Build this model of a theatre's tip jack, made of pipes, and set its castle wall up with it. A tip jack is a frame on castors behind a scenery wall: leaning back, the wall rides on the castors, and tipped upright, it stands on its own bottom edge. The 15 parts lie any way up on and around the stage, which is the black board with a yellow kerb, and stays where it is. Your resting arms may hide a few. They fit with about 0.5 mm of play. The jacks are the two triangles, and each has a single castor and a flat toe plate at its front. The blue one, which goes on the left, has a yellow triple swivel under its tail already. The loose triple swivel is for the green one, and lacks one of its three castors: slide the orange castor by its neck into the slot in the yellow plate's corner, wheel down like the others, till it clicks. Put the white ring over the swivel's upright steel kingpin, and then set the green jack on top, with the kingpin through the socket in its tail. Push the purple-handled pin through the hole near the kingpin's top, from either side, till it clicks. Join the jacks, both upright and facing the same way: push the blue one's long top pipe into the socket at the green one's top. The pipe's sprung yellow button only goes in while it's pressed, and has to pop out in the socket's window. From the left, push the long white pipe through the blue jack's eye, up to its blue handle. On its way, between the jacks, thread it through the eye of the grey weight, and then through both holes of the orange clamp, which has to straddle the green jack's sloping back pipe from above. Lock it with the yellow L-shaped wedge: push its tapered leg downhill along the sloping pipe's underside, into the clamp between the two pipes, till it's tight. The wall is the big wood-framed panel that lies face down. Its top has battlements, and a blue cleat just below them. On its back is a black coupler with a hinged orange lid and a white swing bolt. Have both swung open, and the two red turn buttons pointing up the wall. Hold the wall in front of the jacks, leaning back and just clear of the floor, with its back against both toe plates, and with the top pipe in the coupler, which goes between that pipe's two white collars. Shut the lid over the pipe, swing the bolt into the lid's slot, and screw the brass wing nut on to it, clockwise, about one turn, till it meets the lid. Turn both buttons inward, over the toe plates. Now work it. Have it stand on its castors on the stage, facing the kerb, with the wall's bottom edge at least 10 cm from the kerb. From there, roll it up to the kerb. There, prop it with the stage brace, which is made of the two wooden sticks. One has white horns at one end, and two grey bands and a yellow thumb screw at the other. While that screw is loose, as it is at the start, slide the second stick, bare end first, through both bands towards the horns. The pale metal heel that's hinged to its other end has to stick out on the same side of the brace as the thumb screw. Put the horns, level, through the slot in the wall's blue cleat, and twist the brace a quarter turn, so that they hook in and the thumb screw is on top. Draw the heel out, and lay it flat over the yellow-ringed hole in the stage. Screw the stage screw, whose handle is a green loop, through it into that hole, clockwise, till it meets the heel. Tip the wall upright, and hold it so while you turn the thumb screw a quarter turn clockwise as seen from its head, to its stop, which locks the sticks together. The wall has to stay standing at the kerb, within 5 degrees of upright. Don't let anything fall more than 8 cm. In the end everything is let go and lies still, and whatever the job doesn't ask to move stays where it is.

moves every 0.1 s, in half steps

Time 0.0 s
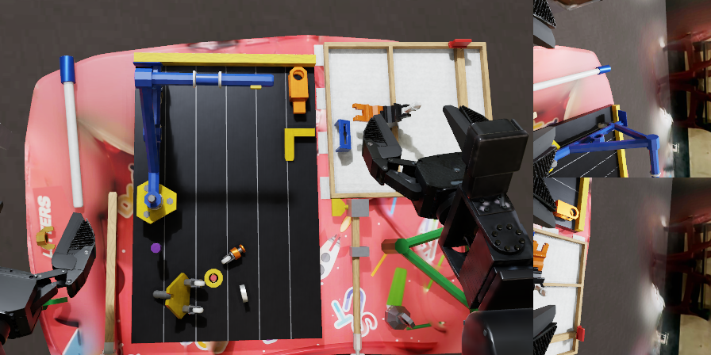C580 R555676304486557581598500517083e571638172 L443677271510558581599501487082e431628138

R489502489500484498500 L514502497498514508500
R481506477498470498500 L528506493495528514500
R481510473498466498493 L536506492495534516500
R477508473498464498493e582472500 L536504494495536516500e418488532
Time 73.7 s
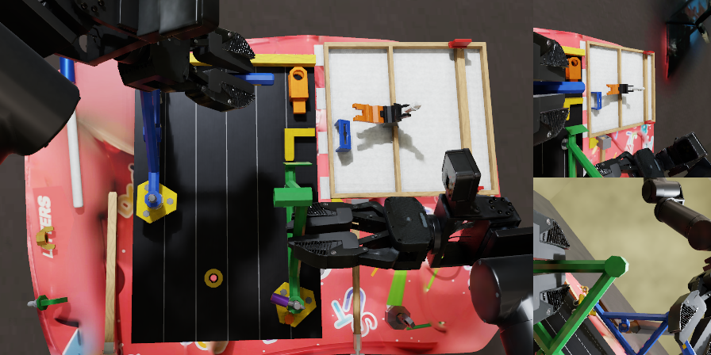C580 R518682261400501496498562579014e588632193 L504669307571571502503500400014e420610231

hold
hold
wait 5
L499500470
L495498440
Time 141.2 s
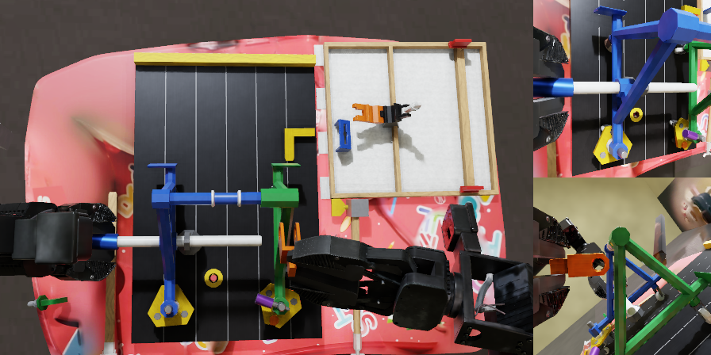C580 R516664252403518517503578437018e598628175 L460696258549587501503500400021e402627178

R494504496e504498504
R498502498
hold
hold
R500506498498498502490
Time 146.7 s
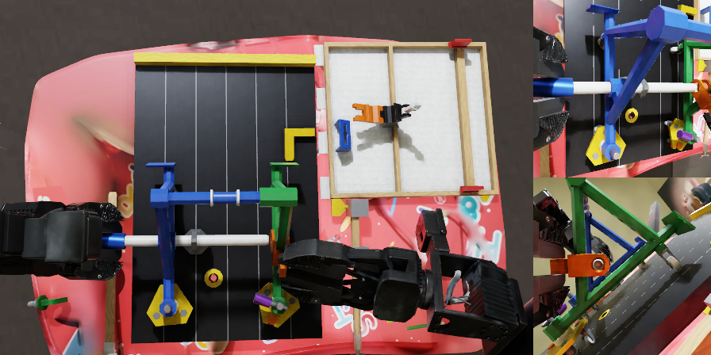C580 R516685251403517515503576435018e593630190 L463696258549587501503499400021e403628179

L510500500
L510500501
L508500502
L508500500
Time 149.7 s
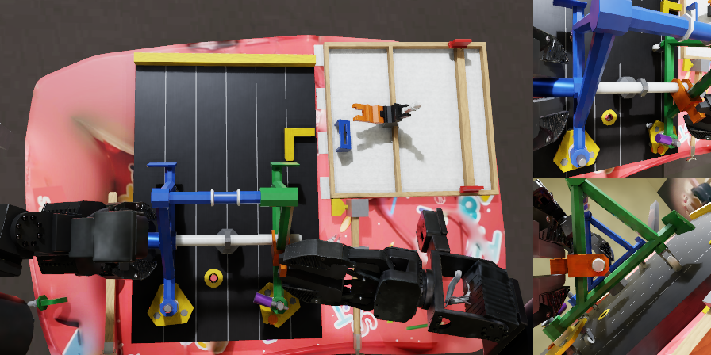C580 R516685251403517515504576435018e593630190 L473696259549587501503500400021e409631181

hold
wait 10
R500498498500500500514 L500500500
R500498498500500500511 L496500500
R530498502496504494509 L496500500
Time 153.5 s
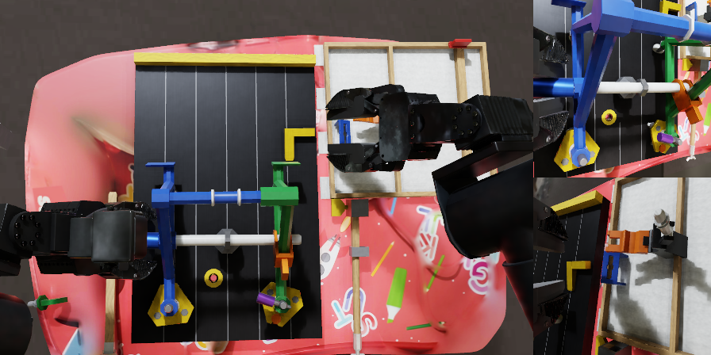C580 R534695298451586513504518402033e590626208 L473696259549587501503500400021e409631181

R506516508498504494500
R506510504
R506504502
R508502502
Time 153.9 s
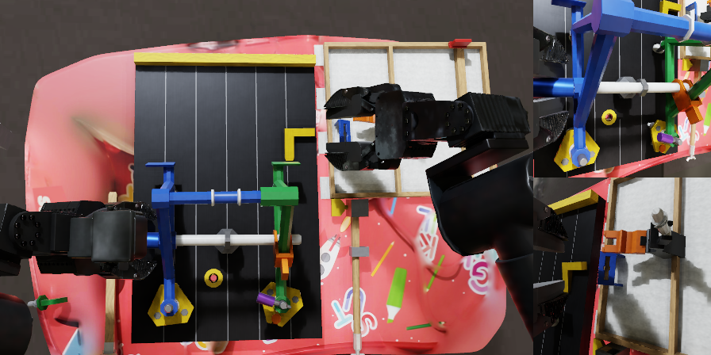C580 R533697299453587513504517402033e589626209 L473696259549587501503500400021e409631181

R508502502
R508502502
R508502500
R506502500
R504502500
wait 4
R494516502500500504500
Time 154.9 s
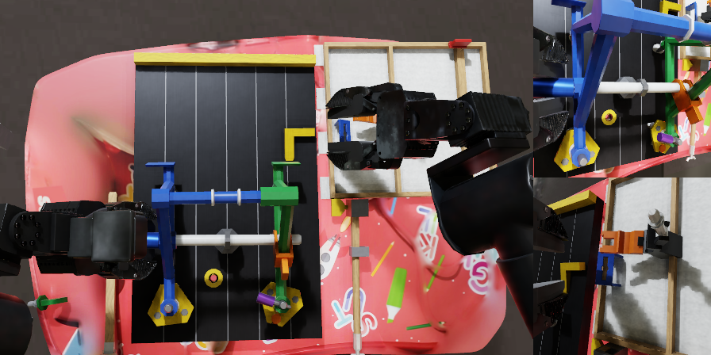C580 R534697299453587514503517402033e589626209 L473696259549587501503500400021e409631181

R486530505500498506500
R486522501
R488516503500500504500
R486518507
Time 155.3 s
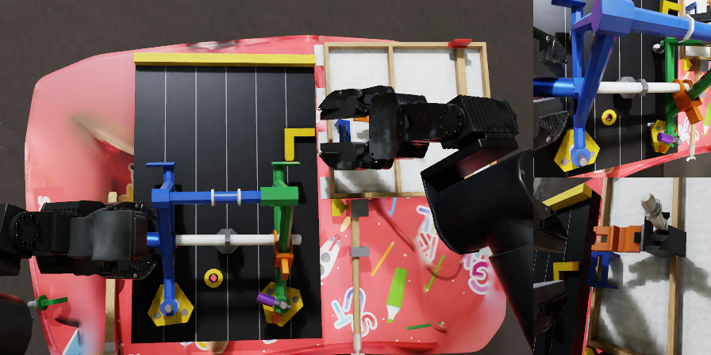C580 R532702300450586513503517402033e587627210 L473696259549587501503500400021e409631181

R488520503500498504500
R488514503
R494506502
R492504502
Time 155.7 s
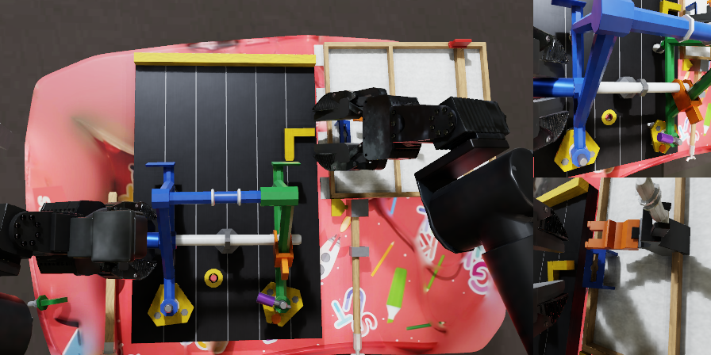C580 R530705300449585513504517402033e585627211 L473696259549587501503500400021e409631181

R490508502
R488512503
R488512503
R494506502500500502467
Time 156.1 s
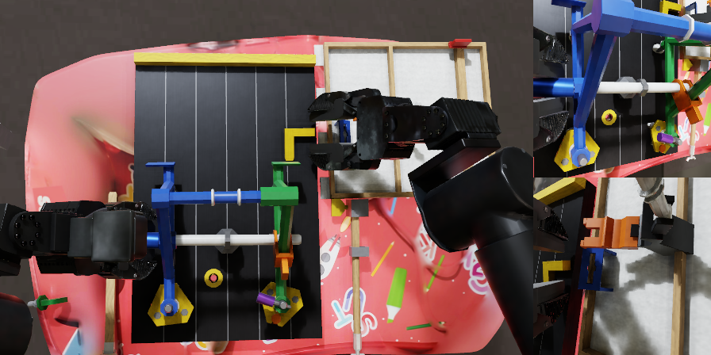C580 R529707300449585513504517402028e584627212 L473696259549587501503500400021e409631181

R496500502500500502467
R498498502500500500477
R496496502500500500489
R496496502500500502489
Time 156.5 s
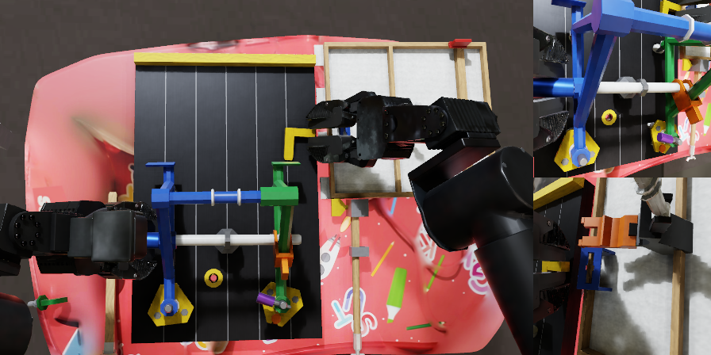C580 R529708300449585513504517401012e583627213 L473696259549587501503500400021e409631181

R496496502502498502489
R496498502
hold
hold
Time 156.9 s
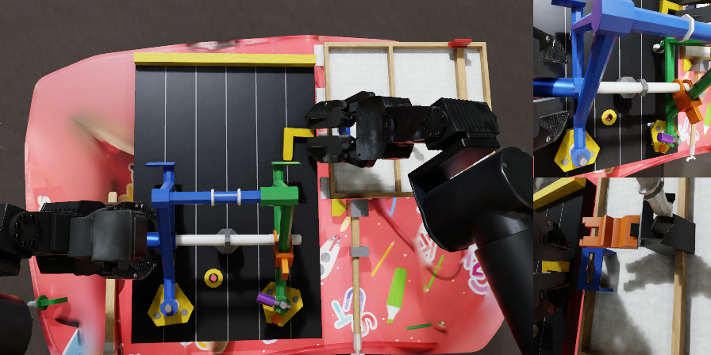C580 R529707300449585513504517402012e584627212 L473696259549587501503500400021e409631181

R498496502
R498496502
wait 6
R500458498508502500490
R502416496516502501490
R501400484528500503490
R503406476536500502490
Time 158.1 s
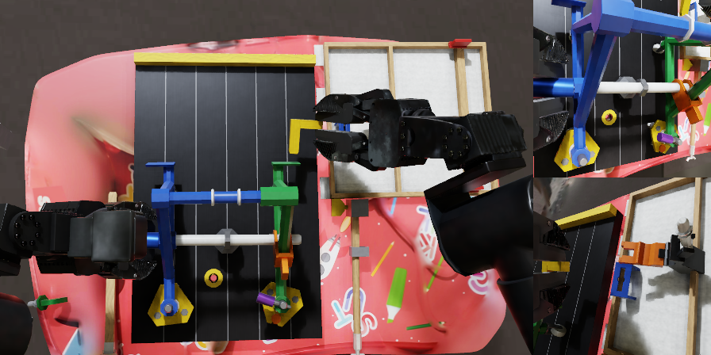C580 R530691299448581527503533406012e592628202 L473696259549587501503500400021e409631181

R506416458536500502490
R508418452536500502490e537500394
R511444439532500502490e529494390
R513466431528502505490
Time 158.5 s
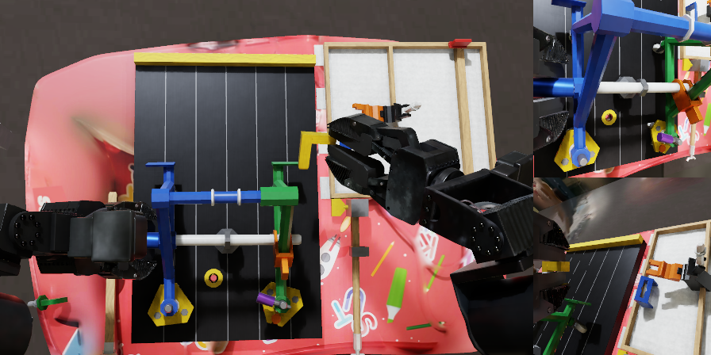C580 R532676290447571547502556417012e600626181 L473696259549587501503500400021e409631181

R515486439520502501490
R511498441520500501490
R513502443522500501490
R513512441516500499490
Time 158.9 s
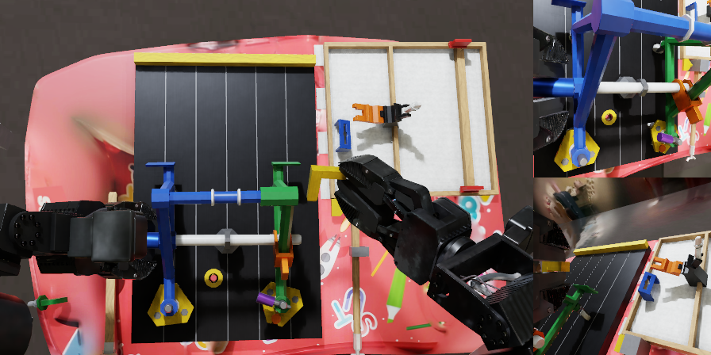C580 R534675279447561558501569428012e604621165 L473696259549587501503500400021e409631181

R510508457512500499490
R496508468510500501490
R489508477508500502490
R485508479506500502490
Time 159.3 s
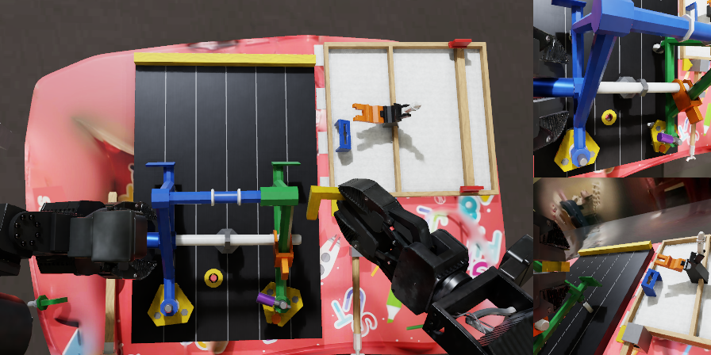C580 R534676273447556563501575434012e605619158 L473696259549587501503500400021e409631181

R485506483
R487506483504500500490
R489504487e487504481
R487508485504500502490
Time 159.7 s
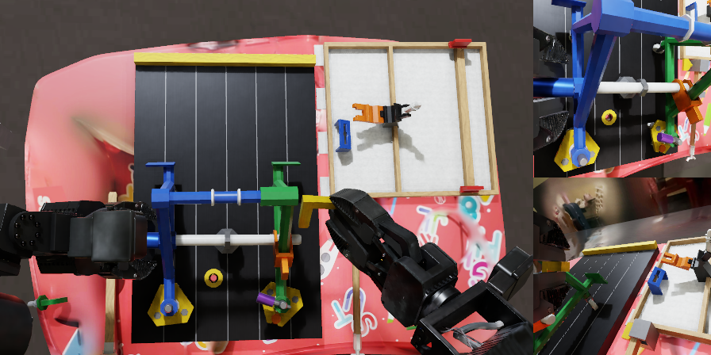C580 R531676271447554565501578437012e603619155 L473696259549587501503500400021e409631181

R489504489
R496508490502502500490
R498506494
R500504496
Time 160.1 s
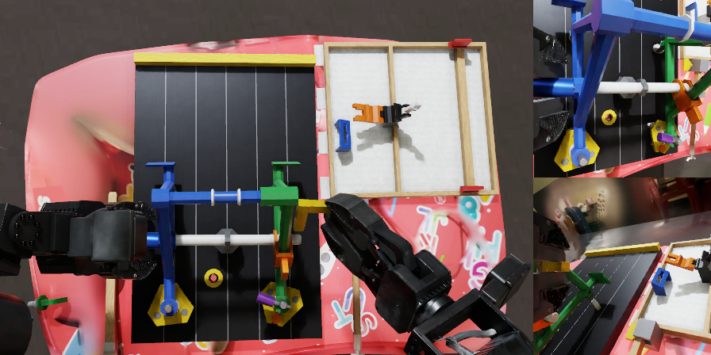C580 R530677269447552567501579439012e602619153 L473696259549587501503500400021e409631181

R500504498
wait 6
R494502498500496496490 L502500500
R486502499502492492490
R488500501504494494490
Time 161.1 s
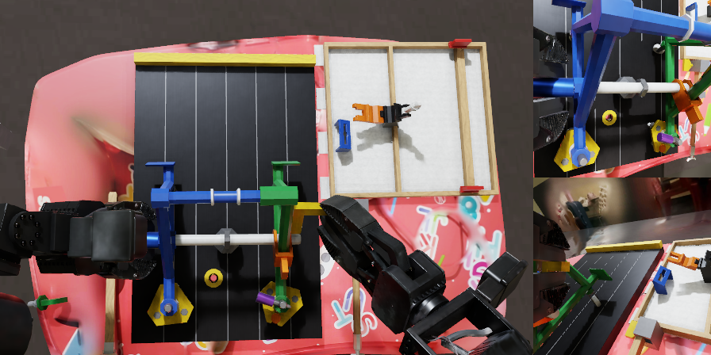C580 R529678269447554565505579439012e602619154 L473696259549587501503500400021e409631181

R488496501 L504500500
R486498499 L504500500
R486496501500498500490 L504500500
R486496499 L504500498
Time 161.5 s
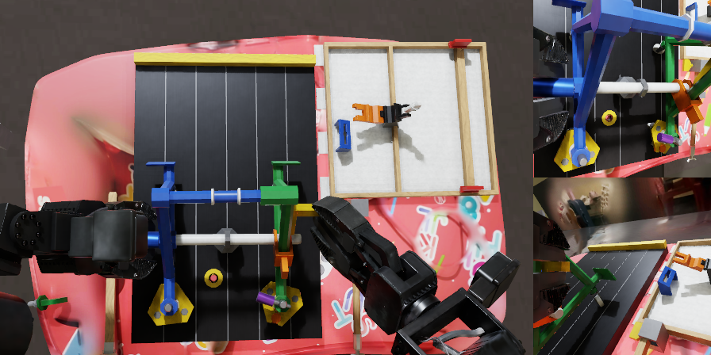C580 R526678269447554565506579439012e601620154 L473696259549587501503500400021e409631181

R486496497 L504500498
R490498497
R496498498
hold
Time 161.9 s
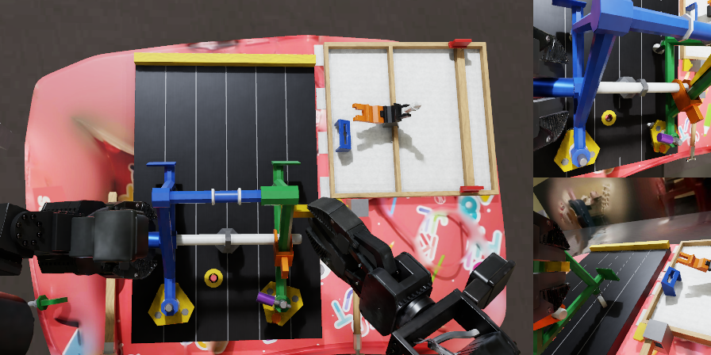C580 R525678268447554565506579439012e601620154 L474696259549587501503500400021e409631181

hold
hold
hold
hold
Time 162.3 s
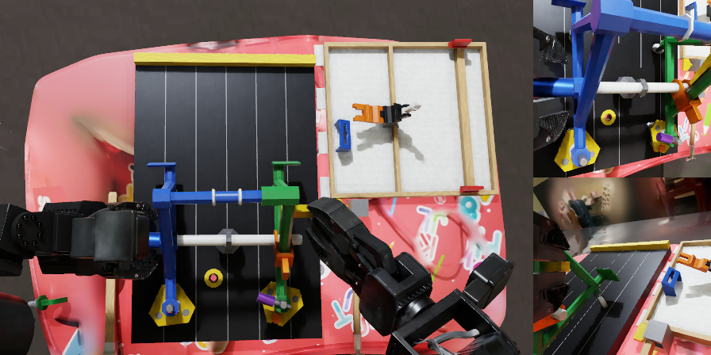C580 R525678268447554565506579439012e601620154 L474696259549587501503500400021e409631181

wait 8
R502500500502502500490
R502500500504502502490
hold
hold
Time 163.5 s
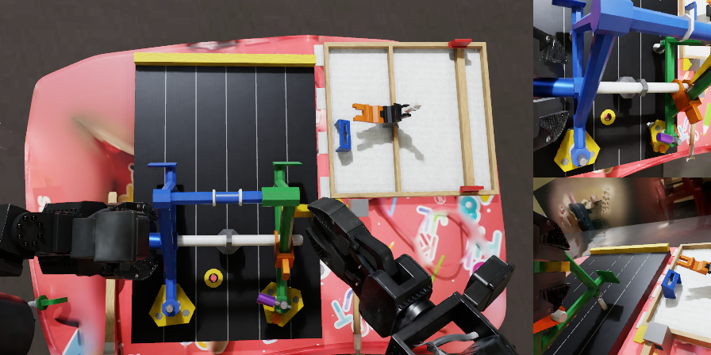C580 R525677268447552567505581441012e600620153 L474696259549587501503499400021e409631181

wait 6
R500502500
R502504498
R502506496
R502506494
